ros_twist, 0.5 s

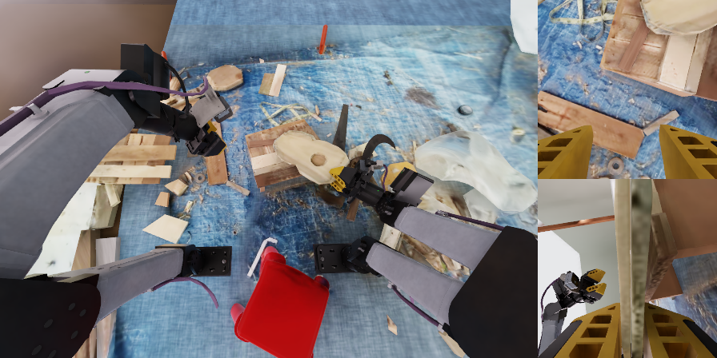R 236 -180 140, 61 78 -15, -19 -4 -98, 11. L 319 147 213, 29 -46 -84, -85 -53 -1, 50. Camera 56 20 596, 34 -2 -94, -2 -100 1

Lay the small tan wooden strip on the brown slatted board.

right_twist: {linear: {x: 0.000, y: 0.011, z: -0.027}, angular: {x: -0.02, y: 0.06, z: 0.02}}
right_gripper: {position: 0.000}
left_twist: {linear: {x: 0.000, y: 0.000, z: 0.000}, angular: {x: 0.00, y: 0.00, z: 0.00}}
left_gripper: {position: 0.050}
